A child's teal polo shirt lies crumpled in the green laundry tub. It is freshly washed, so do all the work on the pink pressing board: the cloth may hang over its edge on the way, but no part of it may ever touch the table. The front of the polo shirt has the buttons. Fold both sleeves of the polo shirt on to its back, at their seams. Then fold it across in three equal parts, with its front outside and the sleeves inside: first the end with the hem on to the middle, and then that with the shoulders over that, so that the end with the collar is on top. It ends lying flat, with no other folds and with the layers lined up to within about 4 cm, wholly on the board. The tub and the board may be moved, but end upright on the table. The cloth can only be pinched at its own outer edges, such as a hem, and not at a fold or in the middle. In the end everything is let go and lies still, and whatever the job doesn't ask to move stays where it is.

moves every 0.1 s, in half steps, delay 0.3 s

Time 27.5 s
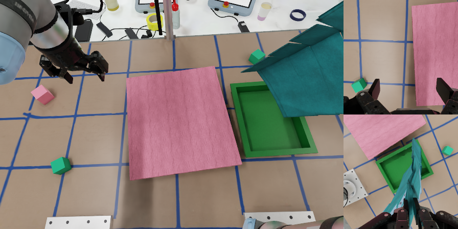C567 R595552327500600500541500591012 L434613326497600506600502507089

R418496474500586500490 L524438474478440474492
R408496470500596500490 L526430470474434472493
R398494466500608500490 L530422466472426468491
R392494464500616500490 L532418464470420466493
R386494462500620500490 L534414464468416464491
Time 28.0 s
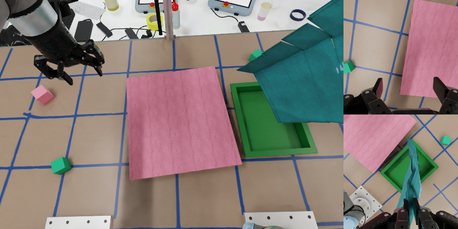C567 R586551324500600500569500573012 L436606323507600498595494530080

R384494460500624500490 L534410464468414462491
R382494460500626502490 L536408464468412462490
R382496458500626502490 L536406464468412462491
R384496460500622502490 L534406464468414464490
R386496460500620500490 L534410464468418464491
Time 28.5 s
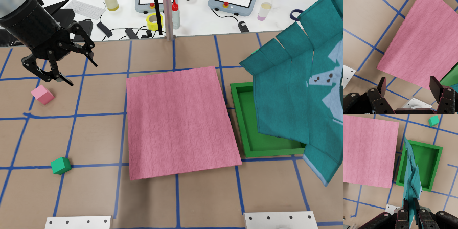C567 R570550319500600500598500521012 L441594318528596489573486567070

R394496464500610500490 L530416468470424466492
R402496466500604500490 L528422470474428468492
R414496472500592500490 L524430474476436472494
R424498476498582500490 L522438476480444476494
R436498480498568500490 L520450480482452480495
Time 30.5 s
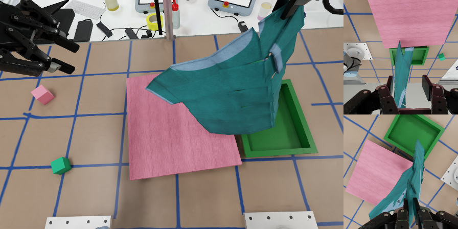C567 R538549308500600500558500418012 L451569308564577502497500600051

hold
hold
hold
hold
hold
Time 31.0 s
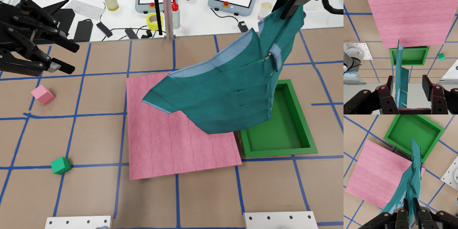C567 R538549308500600500558500418012 L451569308564577502497500600051

hold
hold
hold
hold
hold
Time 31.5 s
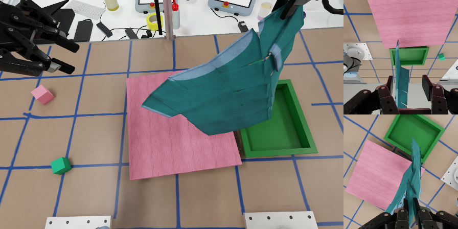C567 R538549308500600500558500418012 L451569308564577502497500600051

hold
hold
hold
hold
hold
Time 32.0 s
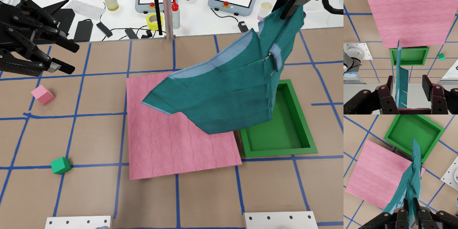C567 R538549308500600500558500418012 L451569308564577502497500600051

hold
hold
hold
hold
hold
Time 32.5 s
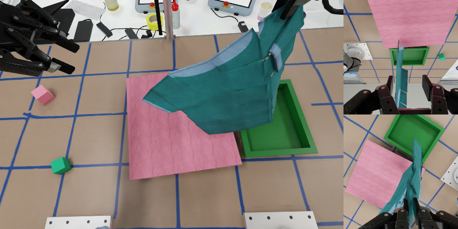C567 R538549308500600500558500418012 L451569308564577502497500600051

hold
hold
hold
hold
hold
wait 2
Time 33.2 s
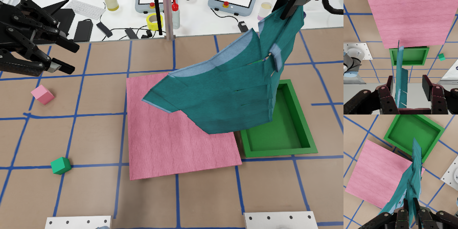C567 R538549308500600500558500418012 L451569308564577502497500600051

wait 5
L508512500500504496500
L516526502500506492500
L536558504498514482500
L552586506498518474500
L570614508496526464500
L584634508496530458500
L596644506496530458500
L606646502496530458500
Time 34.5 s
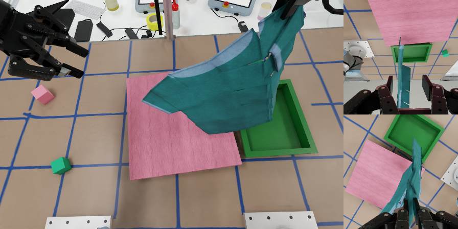C567 R538549308500600500558500418012 L454575309569573498502501600051

L608630494498522470500
L608612488498514480500
L592584486498508488500
L574562488498504494500
L550540490
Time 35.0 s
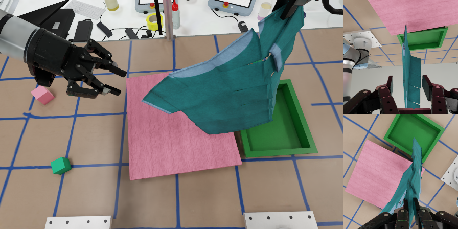C567 R538549308500600500558500418012 L468595310581557486517500599051

L530524494
L516514496500500500460
L508508498500500500460
L504504498500500500460
hold
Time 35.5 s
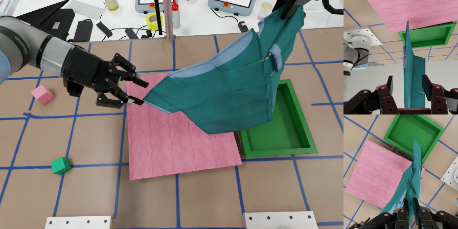C567 R538549308500600500558500418012 L479603308582554484519500598051

L500502500500500500466
L500500500500500500481
L500500500500500500489
L500500500500500500489
L500500500500500500489
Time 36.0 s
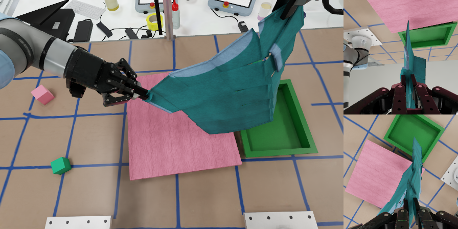C567 R538549308500600500558500418012 L479604308583554484519500598011

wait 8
R500500496 L498496496500498502490
R500502492498502502490 L496492492498498504490
R498506484496506502490 L492484482498498508490
R498508476492510502490 L486478472496496512490
R498512464490514504490 L480466458494496518490
R498516454486518504490 L476454448492494524490
R496520442482522506490 L470442434488492530490
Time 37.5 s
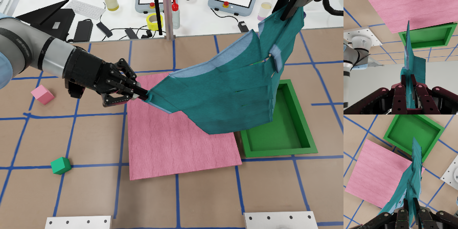C567 R538549308500600500557500418012 L479604307582555484519501598011

R496524434480526508490 L466434422486490536490
R496530420476530508490 L460422406484488542490
R494532410474534510490 L456414394482488548490
R494538396470538512490 L448408376480486554490
R492542386468542512490 L442404364478486558490
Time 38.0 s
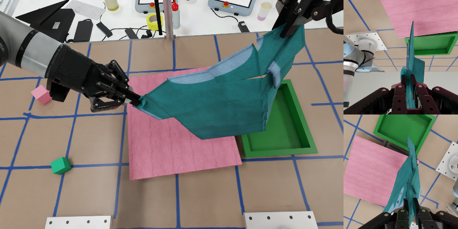C567 R537552301497600493549495413012 L475596299575564483515508599011

R492544382470540512490 L438410356480486556490
R492544380472538510490 L438418354482486552490
R492542384474534510490 L440430360484488546490
R492540390476532508490 L444442368486488542490
R494536402480528508490 L450454382486490536490
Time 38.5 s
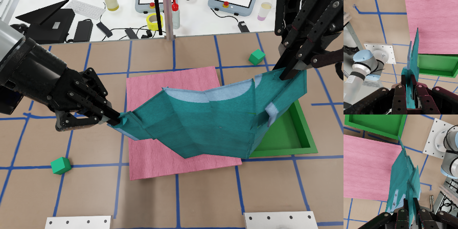C567 R536557285488597480532484407012 L468583280556580480504521598011

R494534412482524506490 L454462392488492532490
R496528426486520506490 L462468410490494528490
R496524436488516504490 L466474424492494524490
R496518450490512504490 L474480442494496518490
R496514462492510502490 L480484456496496514490
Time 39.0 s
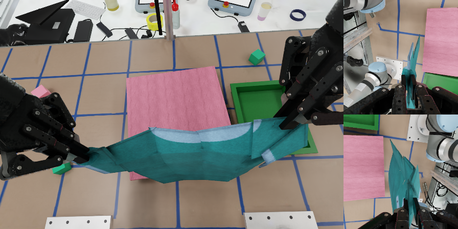C567 R535563270480594471518474405012 L460575261540589476494528596011

R498510476494506502490 L488490470496498510490
R498506484 L492494482498498506490
R500504492 L496496490
R500502496 L498498496
hold
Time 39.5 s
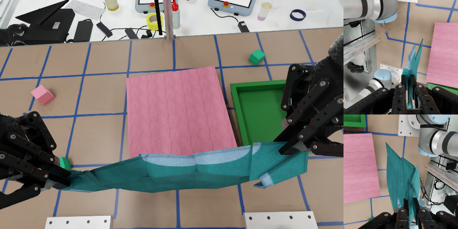C567 R535566263476592468512470405012 L456572253532591474489531594011

hold
hold
hold
hold
hold
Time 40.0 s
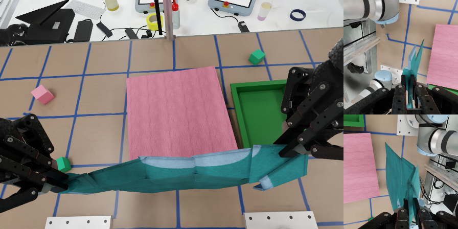C567 R535566262476591468512469405012 L456571252531591474488531594011

hold
hold
hold
hold
hold
hold
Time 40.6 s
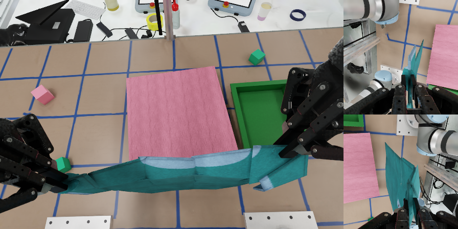C567 R535566262476591467512469406012 L456571252531592474488531594011

hold
hold
hold
hold
hold
hold
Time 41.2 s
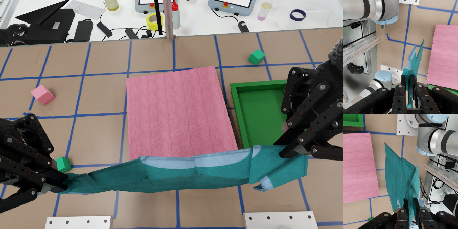C567 R535566262476591467512469406012 L456571252531592474488531594011

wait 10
R500506498 L500506500
R500514498 L500510500
R500532498 L500524498
R500548498 L498536498
R500572498 L498554498
R500592498 L498568500
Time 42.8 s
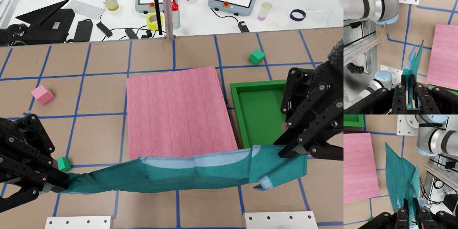C567 R535567262476591467512469406012 L456572252531591474488531594011

R498602524498500500490 L496576526498500500490
R494606550494500498490 L492580550494500500490
R490582588490500498490 L488562588490500498490
R486558618486500498490 L484544618486500498490
R484536638484500498490 L482528640484500498490
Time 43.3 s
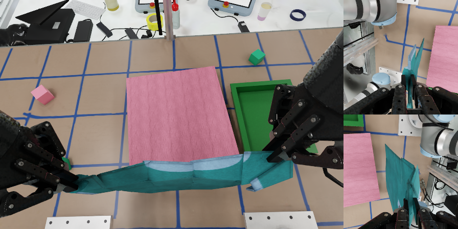C567 R535577263476591467512469406012 L456580253531591474488531594011

R482520652484500498490 L480514652484500498490
R480522656484500498490 L480518656484500498490
R480528658484500498490 L480526658486500498490
R480550650486500498490 L480548648488500498490
R482568644488500498490 L482568642490500500490
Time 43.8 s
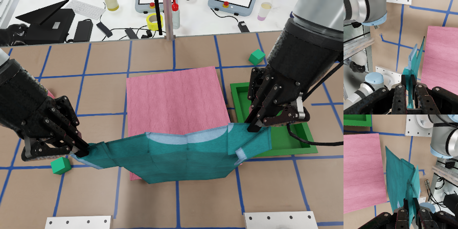C567 R533585280477589461511463408012 L454587270532589467488538592011

R482586636490500500490 L482586634492500500490
R484596632492500500490 L484598628492500500490
R484604628492500500490 L484604624494500500490
R484606626494500500490 L484608622494500500490
R484610626494500500490 L484610620
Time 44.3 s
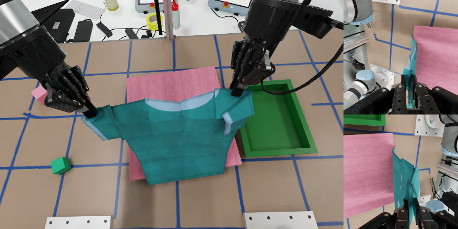C567 R530593302478587455511457411012 L451594292533586462489544589011

R484610624 L484612620496502500490
R484612624496500500490 L484612620
R484614622 L484612620496502500490
R484614622496500498490 L484612620
R484614620 L484614618
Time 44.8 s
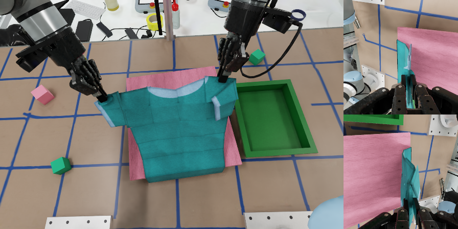C567 R528609321478585453511454412012 L449610310533585459489546588011

R484616620 L484614618496500500490
R486616620496500500490 L484614618
R486618618 L484614616
R486618618 L484616614
R486620616 L484616612
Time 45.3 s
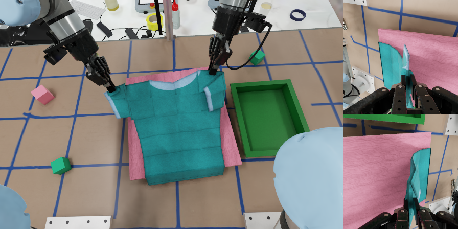C567 R526625339478585451511452413012 L447627328533584457489548587011

R486622616496500500490 L484616610498500500490
R484622614 L486618610
R484624614 L486618608
R482626608506496492490 L490618604504504508490
R478626606514492484490 L492618600512508518490
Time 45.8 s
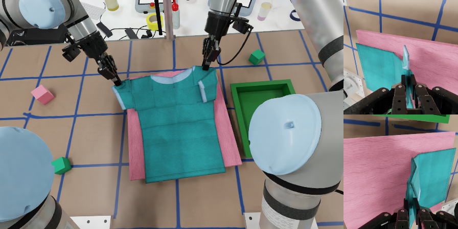C567 R524643357478584450511451413012 L445644345533584456489549586011

R478622598522490480490 L496612590516510524490
R478614592526488476490 L500606582518512528490
R480600580524490478490 L502592570518512526490
R482586568522490480490 L502578560516510524490
R486566552516494486490 L502560546514508518490
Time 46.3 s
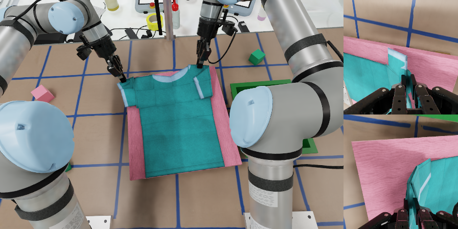C567 R521661373484587453511455412012 L443662360527587458489546588011

R490550540512494490490 L502546536510506514490
R492534526508496494490 L502530524508504510490
R496522514504498496490 L500518514504502506490
R498514508 L500514506
R498512502 L500508502
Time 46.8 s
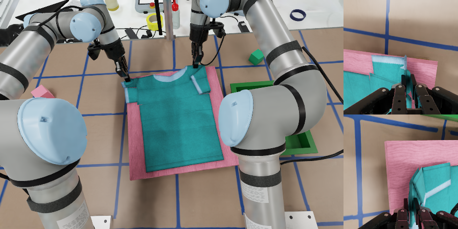C567 R518673384494593463511464408012 L443673369515592465489537592011

R500508502 L500504500
R500506500
R500506500
R500504500
hold
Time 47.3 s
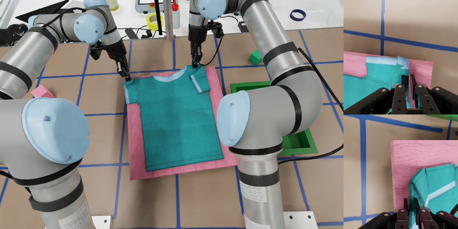C567 R518674384495593464511464407012 L443675370513593466488536593011

hold
hold
hold
hold
hold
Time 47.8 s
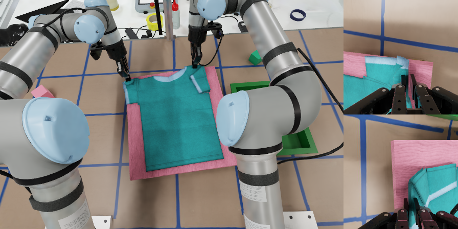C567 R518675385495593464511464407012 L443675370513593465488536593011

hold
R500498498500500500525 L500500500500500500525
R500498500500500500525 L500500500500500500525
R500498500500500500525 L500500500500500500525
R500498500500500500525 L500500500500500500525
R500500500500500500515 L500500500500500500514
hold
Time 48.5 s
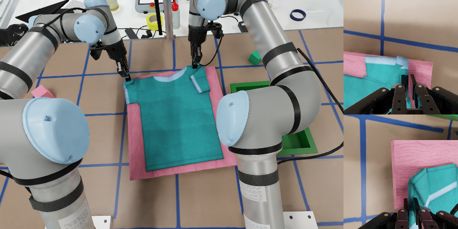C567 R518675385495593463511464407017 L443675370513593465488536593017

hold
hold
hold
hold
hold
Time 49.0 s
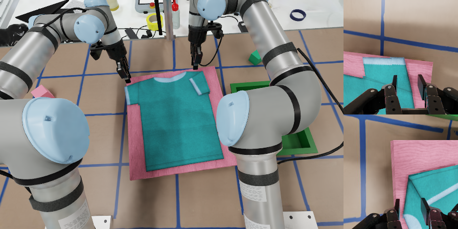C567 R518675384495593463511464407037 L443675370513593465488536593036

hold
R500486504 L498486504
R500472508 L498472508
R504442498502500500500 L494446504502506500500
R508420484 L492426500504512500500
R512430434508500498500 L490434492510532498500
R512440434508500498500 L492446492510530498500
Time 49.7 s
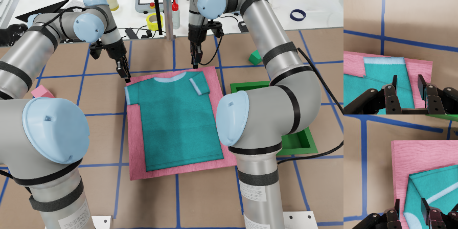C567 R518673385495593464511464407037 L443673370513593466488536593036

R516462390514498498500 L494464488514546496500
R516482354516498498500 L498480484516556494500
R520494324518498498500 L498488480518568494500
R522502300520498498500 L498492476520574492500
R524506288522498498500 L498494472522578492500
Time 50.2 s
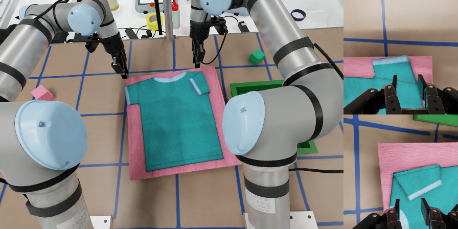C567 R519664378496594467511467406037 L442666369510594468501532595036

R524508282522498498500 L498498468522580492500
R524508280522498498500 L500500466522580492500
R524510278522498498500 L500502464522580492500
R524510280522498498500 L500502462522580492500
R524510280522498498500 L500502462524580492500
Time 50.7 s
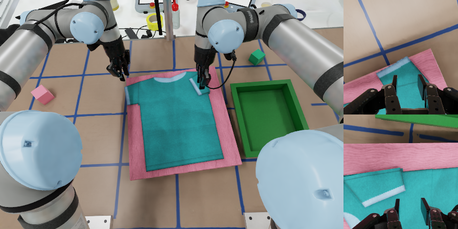C567 R522664349497597477512477403037 L442665366503597475538522590036

R524510280522498498500 L500504460524580494500
R524510282522498498500 L500504460524580494500
R524510284520498498500 L500504460522580494500
R522510302518498498500 L500502464520572494500
R522510320518498498500 L500502468518566494500
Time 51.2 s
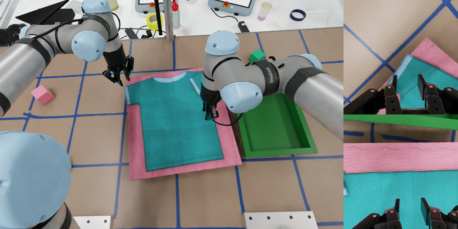C567 R526665317499599488513488402037 L442666360499599486572510568036

R518508356514500498500 L500500474516554494500
R514506386512500498500 L500500480512542496500
R510506424508500500500 L500500486508528498500
R506504454 L500498492506516498500
R504502474 L500498496504508500500
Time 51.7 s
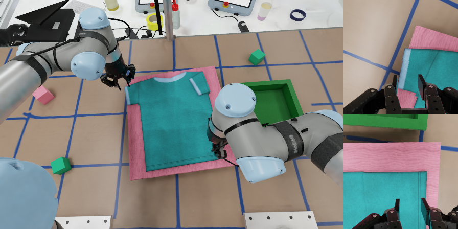C567 R529666289500600498514498401037 L442667355499600497592502539036

R502502486
R502500492
R500500496
hold
hold
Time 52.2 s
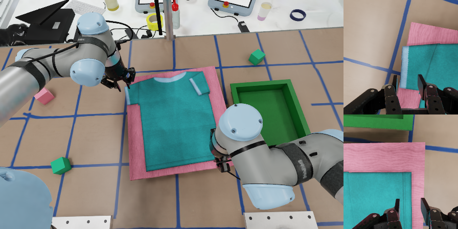C567 R530667281500600500514501401037 L442667354500600500595500530036

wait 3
L498508500500502500500
L496516500498504500500
L494538500498508500500
L490560502498510500500
L490574502498508500500
L492580502500506500500
L494570500
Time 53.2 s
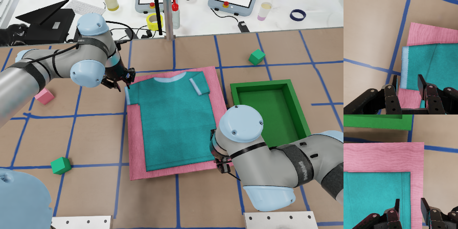C567 R530667281500600501514501401037 L442668354500600500596500528036

L496558500
L496540500
L496526500
L498516500498500498464
L498512500498500498464
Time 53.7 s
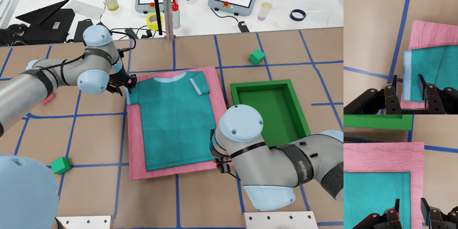C567 R530667281500600500514501401037 L441677354499600500597500526036

L498508498498500498464
L500504498
L500500500500500500480
L500498500500500500488
L500498500500500500488
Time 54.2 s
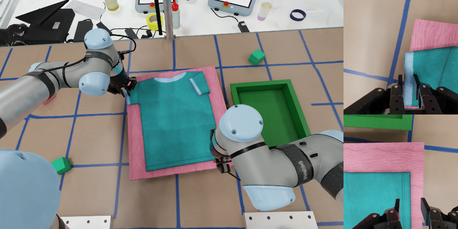C567 R530667281500600500514501401037 L441680354500600500597500525016

L500498500500500500488
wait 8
L500490500
L500480500
L504456500
L508436502
L526418504
L544408508
L568412512
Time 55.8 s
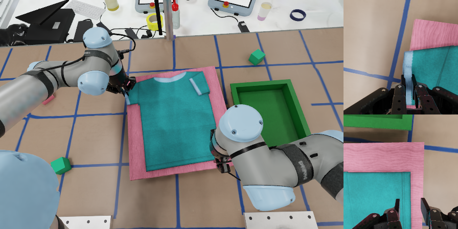C567 R530667281500600500514501401037 L441678354500600499597500525012

L586418514
L602442516
L612464518
L606494516
L596518514
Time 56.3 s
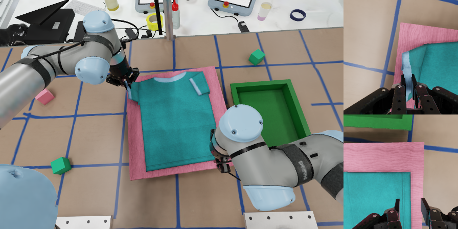C567 R530667281500600501514501401037 L448666356500600500597500525012

L574526510
L556528508
L536522506
L522516504
L512510502
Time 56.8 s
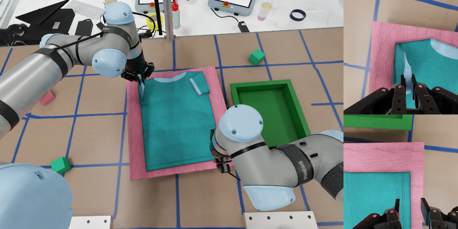C567 R530667281500600501514501401037 L462664358500600500597500525012

L508508500
L504506500
hold
hold
hold
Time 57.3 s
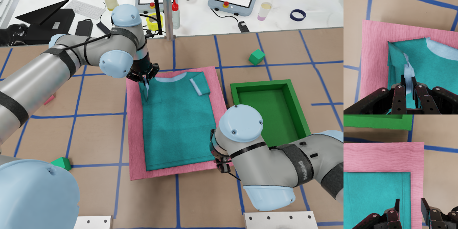C567 R530667281500600501514501401037 L466666359500600500597500525012

hold
L498500498500500500524
L498500500500500500524
L498500500500500500524
L498498500500500500524
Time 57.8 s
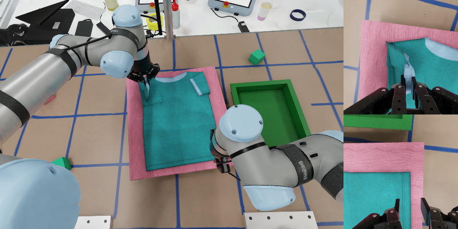C567 R530667281500600501514501401037 L466666359500600500597500525012

L498498500500500500513
hold
hold
hold
hold
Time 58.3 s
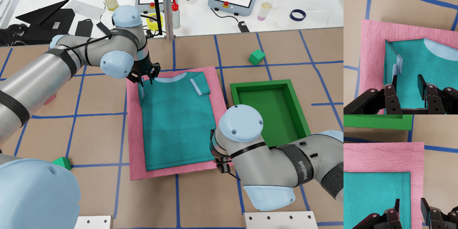C567 R530667281500600501514501401037 L466666359500600500597500525036

hold
hold
hold
L496488492
L492480484
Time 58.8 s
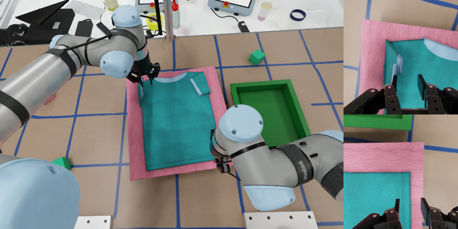C567 R530667281500600501514501401037 L466666359500600499597500525036

L492472450500488500500
L492468418500474500500
L502478374500448500500
L514490340500426500500
L526502316500410500500
